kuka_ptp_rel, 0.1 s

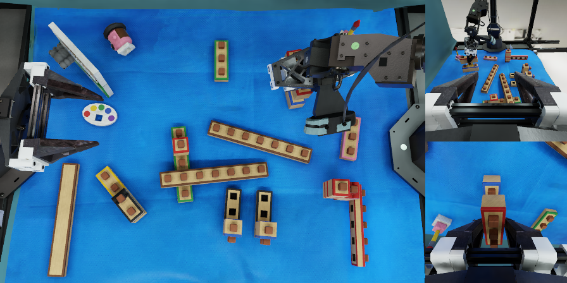R joints -16 -2 34 -17 52 -107, 138 -167 81, 25 6 -97, -19 98 1, 31. L joints -1 -54 70 0 -12 -1, -9 189 258, -2 -100 -5, -100 2 0, 63. Camera -163 15 770, 23 -1 -97, 0 -100 1

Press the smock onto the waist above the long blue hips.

R: PTP_REL {A1 -0.04, A2 0.14, A3 0.49, A4 -0.34, A5 -0.52, A6 0.42}
R: GRIP(0.0)
